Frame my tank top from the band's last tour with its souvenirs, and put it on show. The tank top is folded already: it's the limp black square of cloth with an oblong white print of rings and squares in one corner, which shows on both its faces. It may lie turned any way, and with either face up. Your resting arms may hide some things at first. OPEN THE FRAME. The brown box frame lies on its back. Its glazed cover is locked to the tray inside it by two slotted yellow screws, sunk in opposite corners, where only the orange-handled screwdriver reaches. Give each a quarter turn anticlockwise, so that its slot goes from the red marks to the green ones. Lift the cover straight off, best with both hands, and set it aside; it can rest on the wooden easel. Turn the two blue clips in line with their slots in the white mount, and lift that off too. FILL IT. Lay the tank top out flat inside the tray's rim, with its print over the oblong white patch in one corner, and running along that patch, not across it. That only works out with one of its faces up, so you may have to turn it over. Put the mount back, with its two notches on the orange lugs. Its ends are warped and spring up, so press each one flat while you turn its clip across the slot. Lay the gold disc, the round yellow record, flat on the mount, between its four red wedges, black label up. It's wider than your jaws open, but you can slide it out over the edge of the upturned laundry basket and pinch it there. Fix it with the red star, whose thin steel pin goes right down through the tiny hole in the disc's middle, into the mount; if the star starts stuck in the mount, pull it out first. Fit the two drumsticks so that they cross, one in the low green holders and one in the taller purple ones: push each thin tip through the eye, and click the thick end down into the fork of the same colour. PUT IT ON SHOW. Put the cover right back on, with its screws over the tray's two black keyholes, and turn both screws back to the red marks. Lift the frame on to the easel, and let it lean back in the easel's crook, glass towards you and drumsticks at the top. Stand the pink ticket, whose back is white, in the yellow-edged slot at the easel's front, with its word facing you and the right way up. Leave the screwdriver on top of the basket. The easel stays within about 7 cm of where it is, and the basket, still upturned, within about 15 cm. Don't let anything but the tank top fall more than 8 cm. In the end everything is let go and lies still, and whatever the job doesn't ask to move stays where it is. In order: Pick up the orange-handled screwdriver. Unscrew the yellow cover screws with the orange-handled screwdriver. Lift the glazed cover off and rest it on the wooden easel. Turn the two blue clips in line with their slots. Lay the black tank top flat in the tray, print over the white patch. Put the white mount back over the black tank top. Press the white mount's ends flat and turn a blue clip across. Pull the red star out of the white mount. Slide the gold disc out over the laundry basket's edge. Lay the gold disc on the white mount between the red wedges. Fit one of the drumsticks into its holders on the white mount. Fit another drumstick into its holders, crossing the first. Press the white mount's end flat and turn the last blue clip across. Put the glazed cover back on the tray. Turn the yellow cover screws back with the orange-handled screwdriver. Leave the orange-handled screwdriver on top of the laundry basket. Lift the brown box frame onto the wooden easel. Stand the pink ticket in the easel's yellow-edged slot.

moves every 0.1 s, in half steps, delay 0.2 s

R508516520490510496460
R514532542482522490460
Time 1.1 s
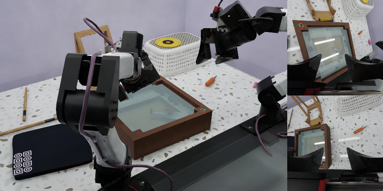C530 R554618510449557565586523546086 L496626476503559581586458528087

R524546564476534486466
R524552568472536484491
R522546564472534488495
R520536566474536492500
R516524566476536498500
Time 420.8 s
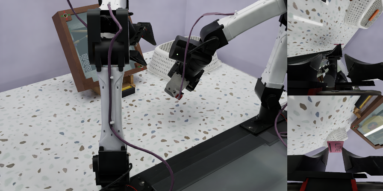C530 R532630514468572562419445521049 L504608505537585537538450578083

R416468480520474510490
R422466484518480508490
R426466484516482508490
R422456484512486510490
R418446488510492512490
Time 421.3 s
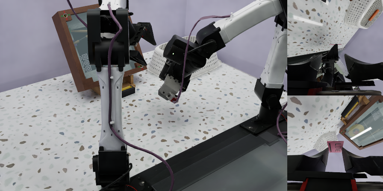C530 R520626511457566561418443504049 L504608505537585537538450578083

R432454490508494512490
R456472492508496508490
R482494494508496502490
R486498494508498502490
R488498496508498502490
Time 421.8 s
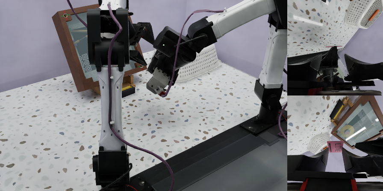C530 R511620510452563561421439501049 L504608505537585537538450578083

R488498496508498502490
R488498496506498502490
R490500498
R494500498
hold
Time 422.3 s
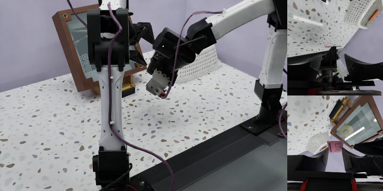C530 R510620509451562562421439498049 L504608505537585537538450578083

hold
hold
hold
hold
hold
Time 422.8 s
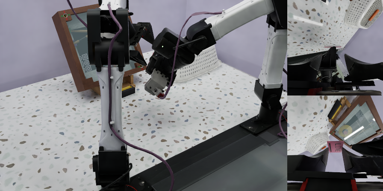C530 R509619509450561562422438498049 L504608505537585537538450578083

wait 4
L506514510
L512526518502502500500
L514534524
L518542524
L520552518
L518556514
L514556512492500500500
L512554510492500502500
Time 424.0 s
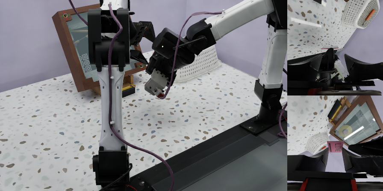C530 R509619509450561562422438498049 L505609508538583541538446575083

L512556508492500502500
L514558506490502502500
L514556506490502500500
L510550506490502500500
L508546504490502500500
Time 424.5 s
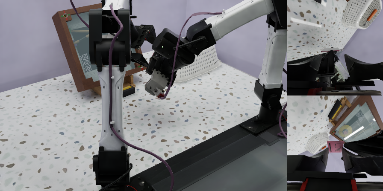C530 R510619509451561562421438498049 L506612509538583540538446575083

L508544502490502500500
L508542502490502500500
L508540502492502500461
L508536500492502500461
L506526500496500502473
